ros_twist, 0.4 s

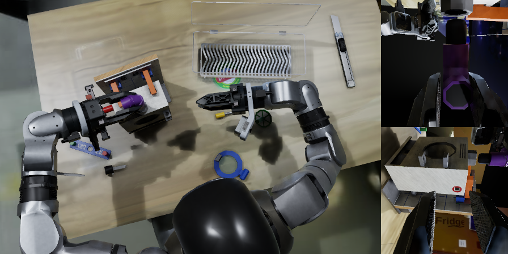R 254 -90 139, 38 91 -14, 6 13 99, 31. L 302 41 228, -9 -96 -27, 100 -9 0, 23. Camera 100 19 931, 15 -8 -99, -46 -89 0

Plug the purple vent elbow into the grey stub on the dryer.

right_twist: {linear: {x: 0.000, y: 0.000, z: 0.000}, angular: {x: 0.00, y: 0.00, z: 0.00}}
right_gripper: {position: 0.031}
left_twist: {linear: {x: -0.001, y: 0.000, z: -0.013}, angular: {x: 0.00, y: 0.00, z: 0.00}}
left_gripper: {position: 0.000}
